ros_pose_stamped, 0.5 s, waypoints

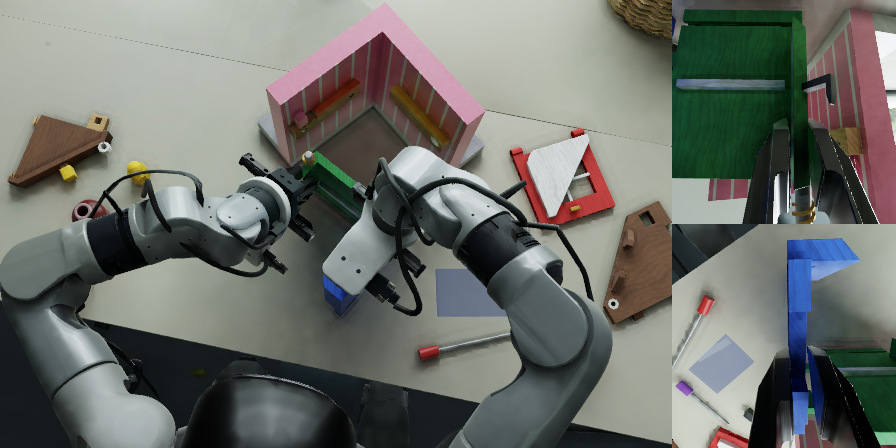R 256 -42 133, -22 12 -97, 48 88 0, 10. L 337 57 119, 64 -31 -70, 46 89 3, 10. Camera 77 -32 936, 25 5 -97, 20 -98 0
right_pose: {position: {x: 0.2563, y: -0.0415, z: 0.1325}, orientation: {x: -0.246, y: -0.961, z: -0.033, w: 0.122}}
right_gripper: {position: 0.0099}
left_pose: {position: {x: 0.3372, y: 0.0569, z: 0.1190}, orientation: {x: 0.226, y: 0.893, z: -0.080, w: 0.381}}
left_gripper: {position: 0.0099}

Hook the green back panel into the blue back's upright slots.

right_pose: {position: {x: 0.2543, y: -0.0405, z: 0.1317}, orientation: {x: -0.242, y: -0.962, z: -0.032, w: 0.124}}
right_gripper: {position: 0.0000}
left_pose: {position: {x: 0.3363, y: 0.0536, z: 0.1186}, orientation: {x: 0.229, y: 0.893, z: -0.087, w: 0.378}}
left_gripper: {position: 0.0000}
